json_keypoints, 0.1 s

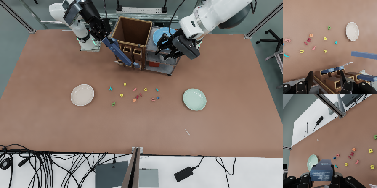R 414 -143 484, 54 50 -67, -12 -75 -65, 33. L 466 124 461, 3 -55 -84, -19 -83 53, 56. Camera 837 26 930, -32 0 -95, -2 100 1
{"right": {"points": [349.2, -203.4, 565.1, 417.4, -123.3, 501.7, 411.3, -162.6, 467.3]}, "left": {"points": [462.9, 189.6, 561.8, 459.3, 92.7, 481.5, 473.5, 155.5, 441.1]}}

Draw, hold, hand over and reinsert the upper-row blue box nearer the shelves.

{"right": {"points": [341.3, -162.5, 590.6, 405.2, -99.1, 507.0, 397.4, -145.2, 482.7]}, "left": {"points": [461.0, 194.5, 578.9, 455.8, 108.2, 487.4, 470.3, 175.2, 454.8]}}
